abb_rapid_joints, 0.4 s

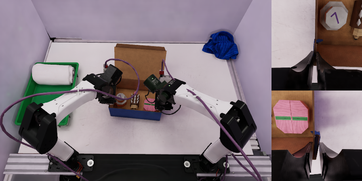R joints 46 91 68 -53 19 47, 243 -109 96, 41 -6 -91, -8 -100 3, 15. L joints -36 87 66 -48 -12 -29, 268 141 103, 41 -2 -91, -7 -100 -1, 5. Camera -178 9 943, 52 1 -85, 1 -100 0
T_ROB_R: MoveAbsJ [45.5,90.5,68.0,-52.6,19.3,46.9], vmax, fine, tool0;
T_ROB_R: g_MoveTo 15.1;
T_ROB_L: MoveAbsJ [-36.2,87.3,66.1,-48.2,-12.3,-29.0], vmax, fine, tool0;
T_ROB_L: g_MoveTo 5.2;

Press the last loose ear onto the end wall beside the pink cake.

T_ROB_R: MoveAbsJ [45.3,89.9,68.0,-52.4,18.5,46.7], vmax, fine, tool0;
T_ROB_R: g_MoveTo 0.0;
T_ROB_L: MoveAbsJ [-36.2,87.3,66.2,-48.3,-12.2,-29.0], vmax, fine, tool0;
T_ROB_L: g_MoveTo 0.0;
